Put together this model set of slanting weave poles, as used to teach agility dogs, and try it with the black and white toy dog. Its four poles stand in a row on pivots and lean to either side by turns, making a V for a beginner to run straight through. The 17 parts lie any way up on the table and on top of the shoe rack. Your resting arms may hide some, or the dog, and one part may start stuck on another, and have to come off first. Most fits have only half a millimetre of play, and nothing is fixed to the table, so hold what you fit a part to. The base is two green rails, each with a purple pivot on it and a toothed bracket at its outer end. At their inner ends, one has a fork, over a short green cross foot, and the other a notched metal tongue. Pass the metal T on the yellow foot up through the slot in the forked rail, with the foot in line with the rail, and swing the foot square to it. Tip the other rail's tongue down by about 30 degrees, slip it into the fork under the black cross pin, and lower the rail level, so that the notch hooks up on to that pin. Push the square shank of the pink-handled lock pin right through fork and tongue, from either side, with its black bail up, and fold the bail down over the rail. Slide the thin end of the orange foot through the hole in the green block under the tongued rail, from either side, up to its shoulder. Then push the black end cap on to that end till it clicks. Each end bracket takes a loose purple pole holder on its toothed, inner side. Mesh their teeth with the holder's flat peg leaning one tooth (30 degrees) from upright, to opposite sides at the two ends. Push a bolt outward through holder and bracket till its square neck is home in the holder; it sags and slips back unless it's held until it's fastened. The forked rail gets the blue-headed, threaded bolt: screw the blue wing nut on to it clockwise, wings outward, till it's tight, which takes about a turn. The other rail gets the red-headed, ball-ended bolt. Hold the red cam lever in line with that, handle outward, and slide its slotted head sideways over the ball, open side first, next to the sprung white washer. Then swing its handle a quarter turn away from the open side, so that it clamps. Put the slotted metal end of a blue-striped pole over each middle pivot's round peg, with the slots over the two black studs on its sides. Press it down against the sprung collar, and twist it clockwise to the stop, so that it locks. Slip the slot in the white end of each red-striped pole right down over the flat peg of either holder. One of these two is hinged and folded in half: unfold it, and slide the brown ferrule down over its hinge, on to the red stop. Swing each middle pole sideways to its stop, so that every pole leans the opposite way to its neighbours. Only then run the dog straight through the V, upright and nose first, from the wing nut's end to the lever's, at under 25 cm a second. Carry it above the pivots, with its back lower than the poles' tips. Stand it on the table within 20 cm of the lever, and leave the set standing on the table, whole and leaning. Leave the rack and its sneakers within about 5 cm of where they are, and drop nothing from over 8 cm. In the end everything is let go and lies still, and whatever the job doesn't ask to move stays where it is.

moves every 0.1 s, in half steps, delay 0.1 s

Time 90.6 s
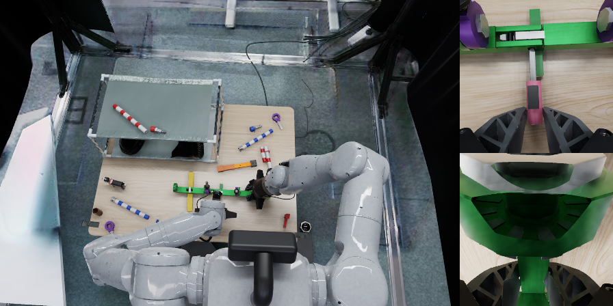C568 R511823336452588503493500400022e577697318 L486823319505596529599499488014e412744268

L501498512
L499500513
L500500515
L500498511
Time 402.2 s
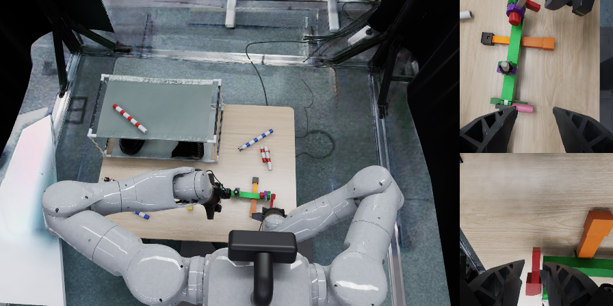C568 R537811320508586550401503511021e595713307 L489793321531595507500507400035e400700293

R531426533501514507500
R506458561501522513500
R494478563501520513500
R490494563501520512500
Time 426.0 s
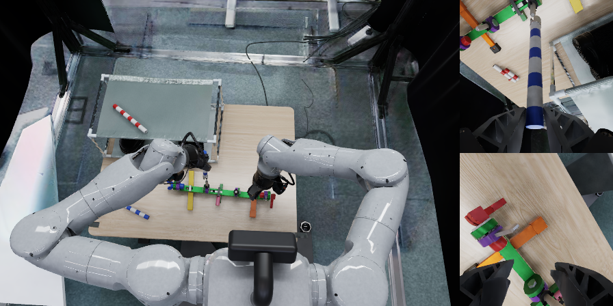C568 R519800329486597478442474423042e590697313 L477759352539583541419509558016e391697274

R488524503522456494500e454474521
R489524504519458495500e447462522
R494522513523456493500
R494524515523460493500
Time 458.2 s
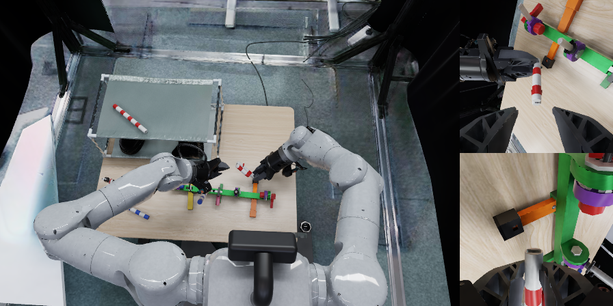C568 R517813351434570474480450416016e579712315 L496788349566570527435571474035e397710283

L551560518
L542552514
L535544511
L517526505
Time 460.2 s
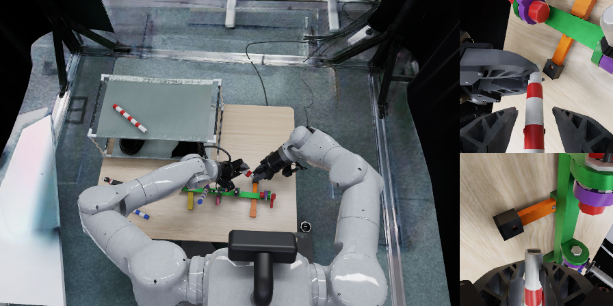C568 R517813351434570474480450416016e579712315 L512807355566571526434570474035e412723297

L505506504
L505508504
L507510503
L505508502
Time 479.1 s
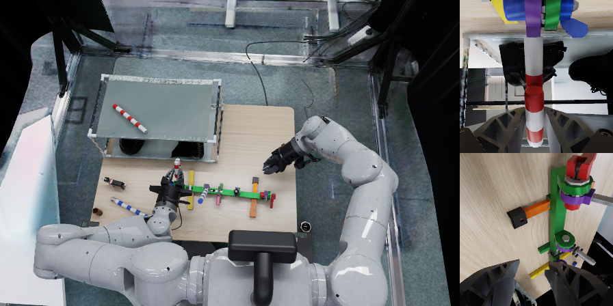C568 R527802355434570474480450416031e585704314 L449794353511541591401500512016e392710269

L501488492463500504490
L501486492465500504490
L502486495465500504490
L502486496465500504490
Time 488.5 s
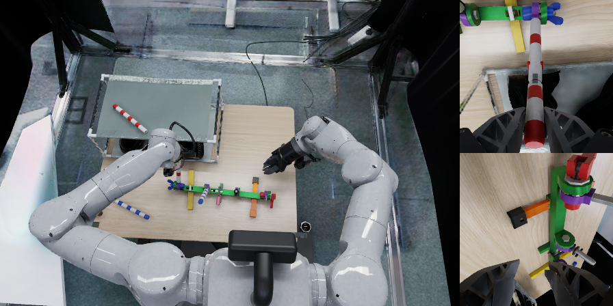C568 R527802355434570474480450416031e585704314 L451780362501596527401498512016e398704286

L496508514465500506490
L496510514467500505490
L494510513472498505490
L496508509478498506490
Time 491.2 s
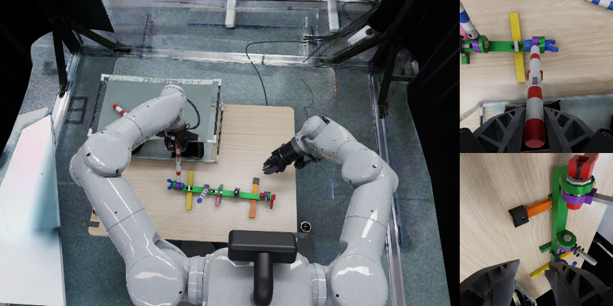C568 R527802355434570474480450416031e585704314 L451783365496599485401498513016e424677314

Le486514496
Le488514497
Le489514495
L499502497500500500517
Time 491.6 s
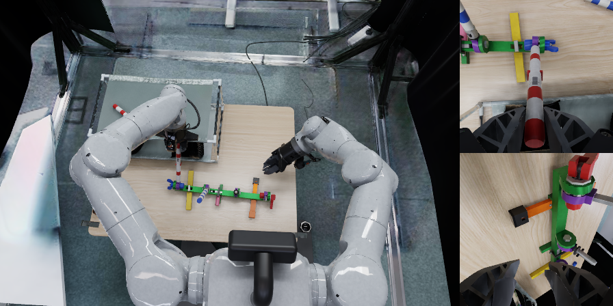C568 R527802355434570474480450416031e585704314 L451783365495599485401497513016e424677314

L499502497500500500517
L501502498500500500513
hold
hold
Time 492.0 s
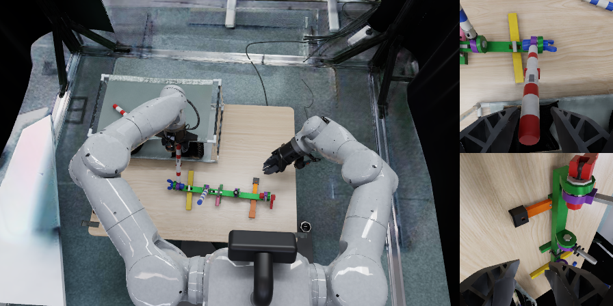C568 R527802355434570474480450416031e585704314 L450783365495599485401497513031e425675314

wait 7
L500474504
L500448509
L482432521505490504500
L462434523509478508500
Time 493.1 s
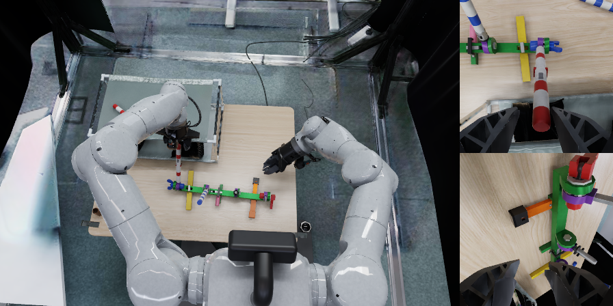C568 R527802355434570474480450416031e585704314 L452776366496599485401498511031e430668314

L457448525513470506500
L458456525515468506500
L451468527515466506500
L452474525515468506500
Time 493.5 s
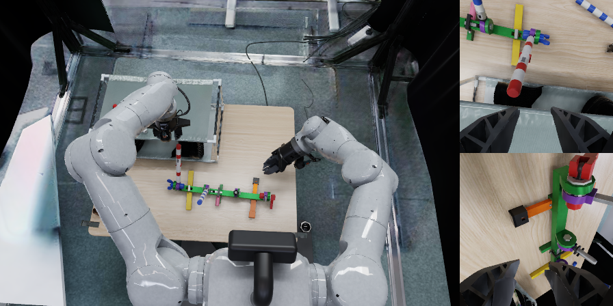C568 R527802355434570474480450416031e585704314 L444767372495600494401494487031e431659311

L449484528515466506500
L449490528515466505500
L443494530514466504506e475508491
L443496530514464504506e475512493
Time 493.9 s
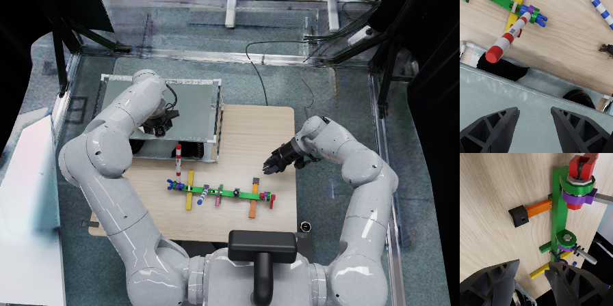C568 R527802355434570474480450416031e585704314 L433765377491600502407493463034e430658309

L449498532515464505500
L450498530515466505500
L449498526514468504500
L455498522509474504500
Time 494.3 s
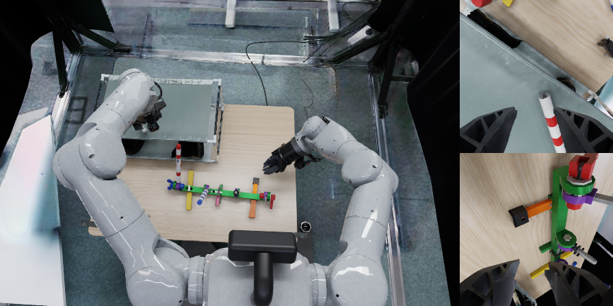C568 R527802355434570474480450416031e585704314 L423765383487599510420496441037e427660308

L466500518507478503500
L480500511505488502500e489510500
L483500508504490502500e488510497
L484498511504488500500
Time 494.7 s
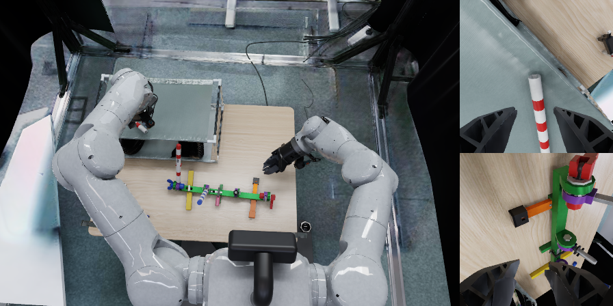C568 R527802355434570474480450416031e585704314 L418765385484598512427496432037e425661308

L486498511504490500500
L487498510504492500500
L488498508504492500500
L489498506504492502500
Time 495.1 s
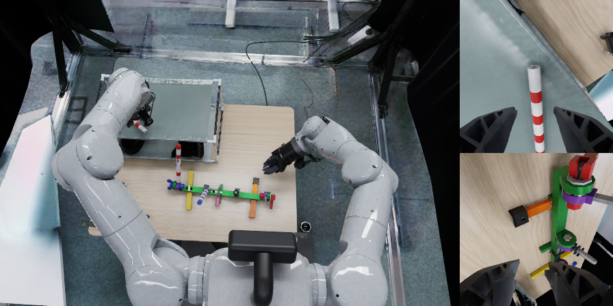C568 R527802355434570474480450416031e585704314 L415765387483597514431498427037e425662308

L491498507504492502500
L489500506502492501500
L491498505
L494498504
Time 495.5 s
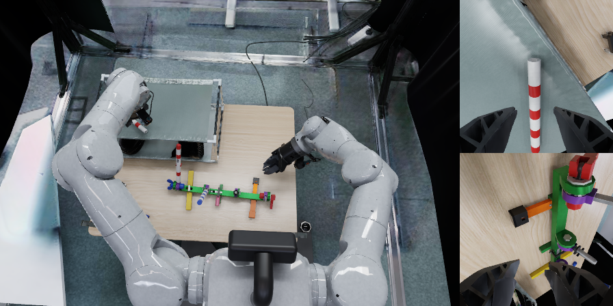C568 R527802355434570474480450416031e585704314 L413765388481597515435499424037e424663309

hold
hold
hold
L498520505503500499500
L494538508
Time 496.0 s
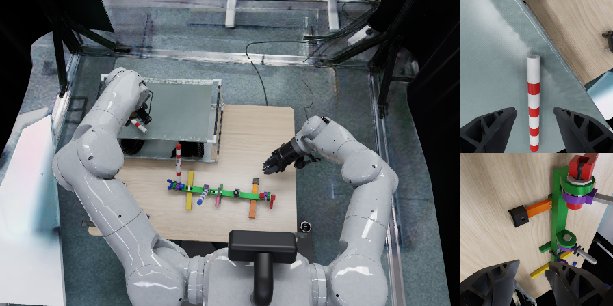C568 R527802355434570474480450416031e585704314 L413766389481597516435500424037e425664309

L491540505503500499500
L492532508
L493526506
L496522505
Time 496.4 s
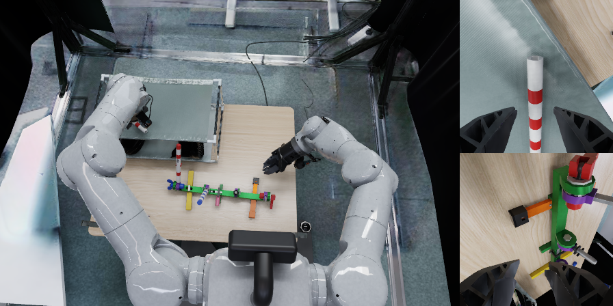C568 R527802355434570474480450416031e585704314 L412773390482597517435501424037e424668311

L498514505
L498512505
L498510505
L498510504
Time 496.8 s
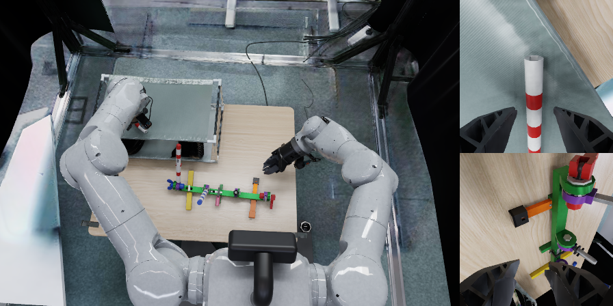C568 R527802355434570474480450416031e585704314 L411776390482597517435501424037e425670312

L500510504
L500510504
L500506504
hold
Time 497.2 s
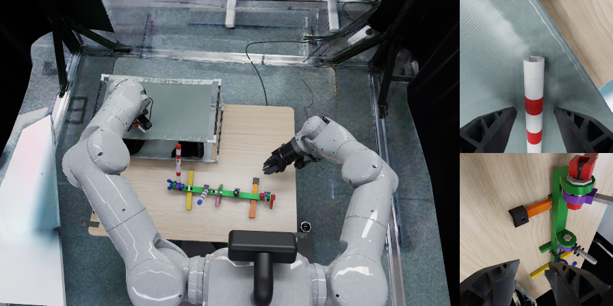C568 R527802355434570474480450416031e585704314 L411778391482597517435501424037e425672313

Le491504496
Le491502496
hold
hold
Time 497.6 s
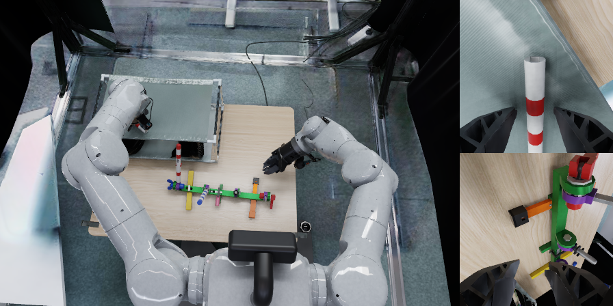C568 R527802355434570474480450416031e585704314 L411778391482597517435501424037e424672313

hold
L500498500502500501470
L500500500502500501470
L501500498500500500482
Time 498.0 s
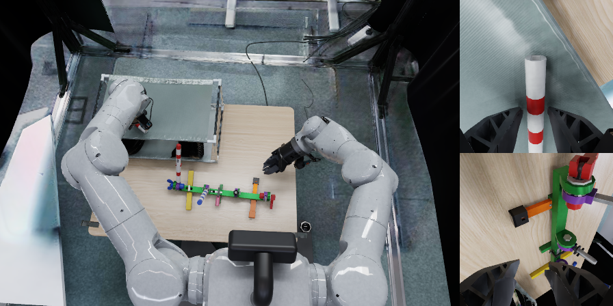C568 R527802355434570474480450416031e585704314 L411778391482597517435501424016e424672312

L498500499500500500492
L498500499500500500492
L500500500500500500492
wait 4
R518500499 L498482499
R536500498 L498464499
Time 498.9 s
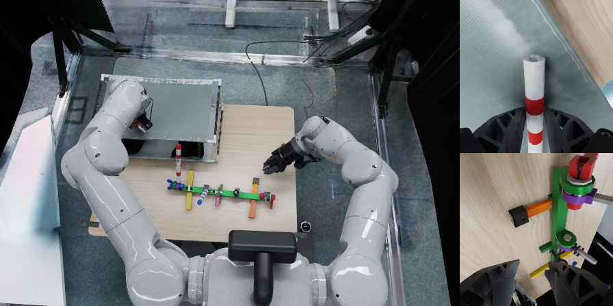C568 R527802354433570474480450416031e586704314 L411777391481597517435501424016e424671312

R551500498 L503452499501502498490
R553500499 L508448497
R554500502 L532452486509518495490
R552500501 L559456475517534490490
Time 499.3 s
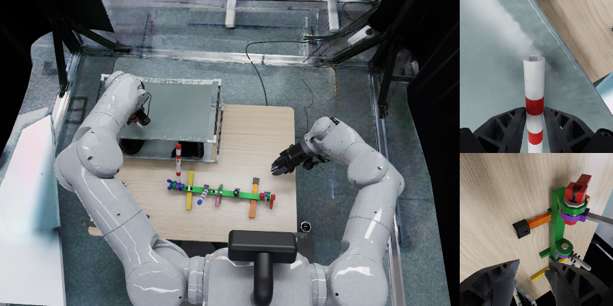C568 R537802354433570474481450416031e589704313 L413767391484596522431504428016e420665306

R546502500 L584464458520544485490e433464418
R538504497 L596464455524550484490e425482411
R520502498 L611468455526554481490
R510502498 L612470453526554481490
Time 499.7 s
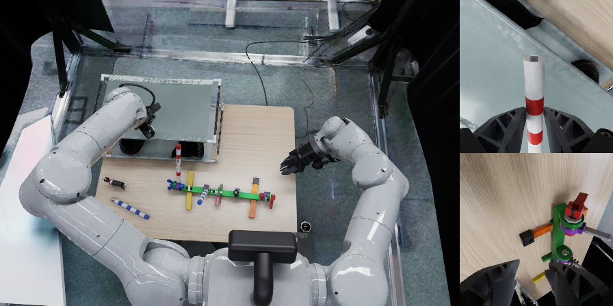C568 R544802354433570474480450416031e591705312 L431760383504592540412522459016e409661292

L606478448525554483490
L606484448525554483490
L606490448523554482490e452552451
L606494448523554482490e459558460
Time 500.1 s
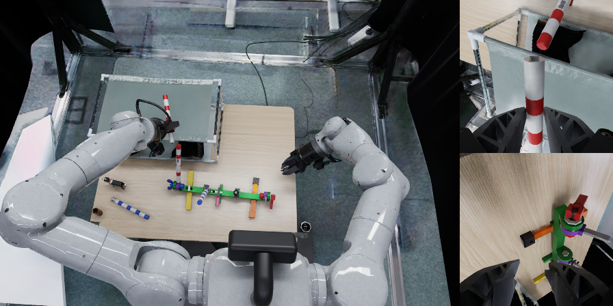C568 R544802354433570474480450416031e591705312 L452757374532581549407536502016e400665280

L609494451526552481490
L607498451525552483490
L606502448525554483490
L605502450524554484490
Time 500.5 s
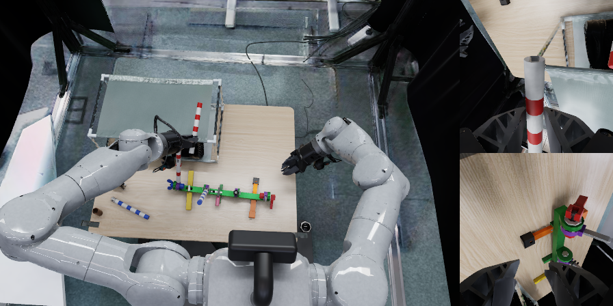C568 R544802354434570474480450416031e592705312 L474756364561565545421542544016e396673279

L604504447522552484490
L603504449524554484490e519516552
L598514451524554484490e528522565
L599518454524552484490
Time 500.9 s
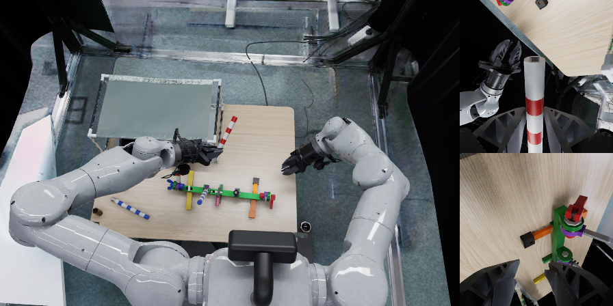C568 R544802354434570474480450416031e592705312 L495756354582550528450538578016e400676288

L590528454523550486490
L584532458521548487490
L574536465520544489490
L572538466520542489490
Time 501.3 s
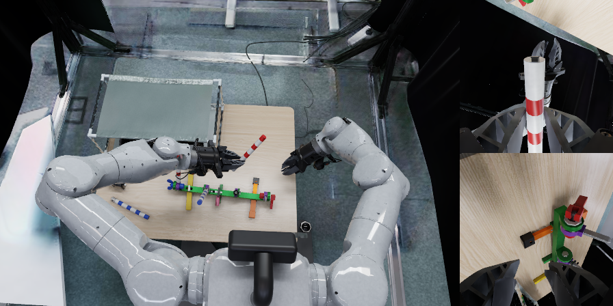C568 R544802354434570474480450416031e592705312 L513761346592538505484527595016e411681304

L568540469518540488490
L566542470518540488490e560558552
L562540473517536490490e560558543
L561536474516534489490
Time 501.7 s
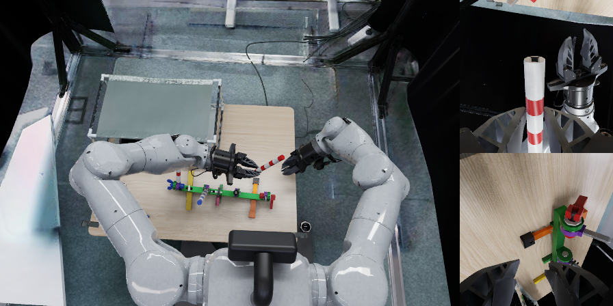C568 R544802354434570474480450416031e592705312 L526769339593532483514513598016e423690315

L552530477515530491490
L542528483512524492490
L523516493506512496490
L507506499
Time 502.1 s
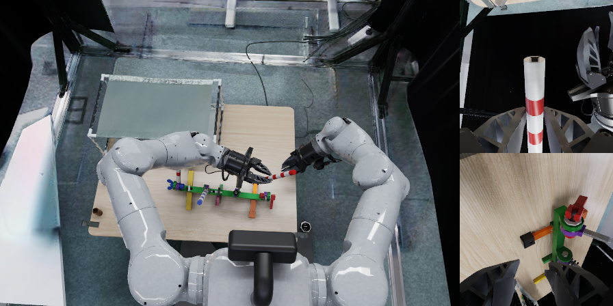C568 R544802354434570474480450416031e592704311 L534774335591529469531505595016e432697320

hold
hold
R499478487508512508500
R499456471516524514500
R501436463516530518500
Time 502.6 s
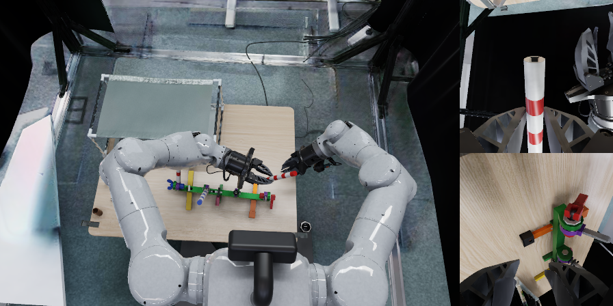C568 R545799351429569484475454415031e600699307 L534774335591529469531505595016e433697320

R496432463518530519500
R496434463518530519500
R497436462518530519500
R498438464518530519500
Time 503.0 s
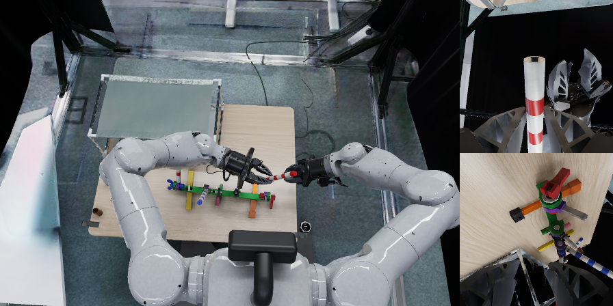C568 R545787344420560509462461416031e618690290 L534774335591529469531505595016e433697320

R499438462518530519500
R498438464519532517500e557510379
R498438464519532517500e548522370
R498436464518530519500
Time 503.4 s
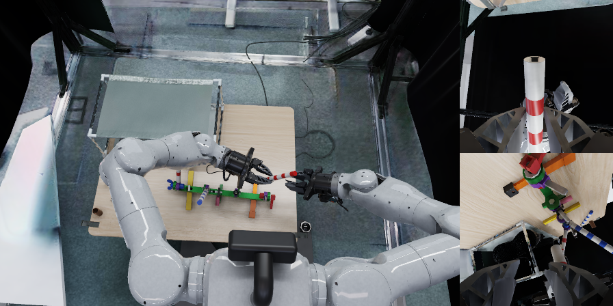C568 R545776336419548534448467421031e628691267 L534774335591529469531505595016e433697320

R500436465520530520500
R502438466520532520500
R502440466518532519500
R500464480510520513500
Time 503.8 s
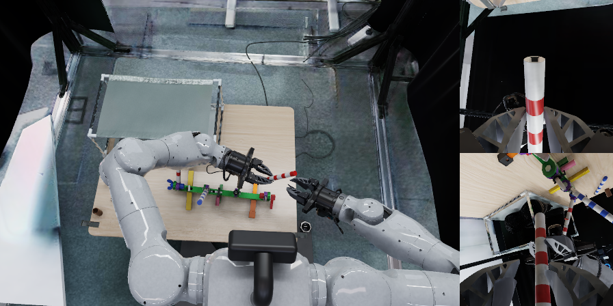C568 R545764329423531556436471429031e632697244 L534774335591529469531505595016e433697320

R501488492502508505500
R502500501
hold
hold
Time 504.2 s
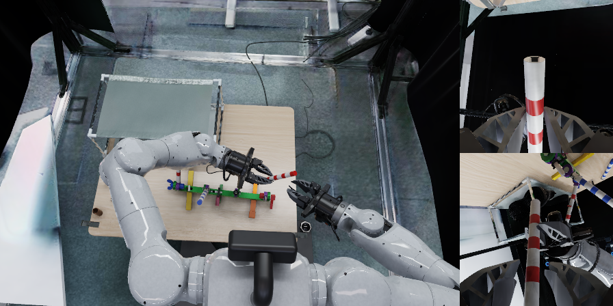C568 R545762328425529559434470431031e631698238 L534774335591529469531504595016e433697320

hold
R489506510
R476512520
R472516520499500502500
R475516517
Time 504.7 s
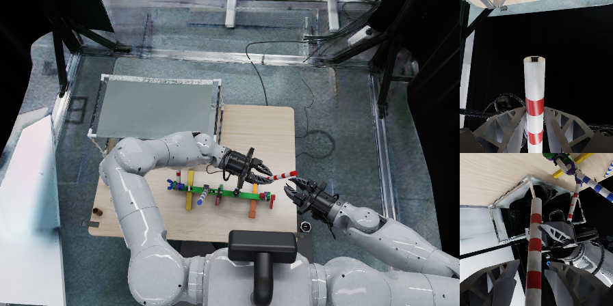C568 R541763332425528560434470432031e632696247 L534774335591529469531504595016e433697320

R480516511
R485512509
R490510509
R489506510
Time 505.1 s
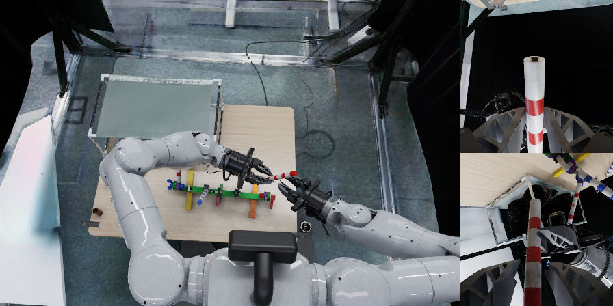C568 R538765334425528560434469431031e631693260 L534774335591529469531504595016e433697320

R492506508
R492504508
R493506510
R492504509
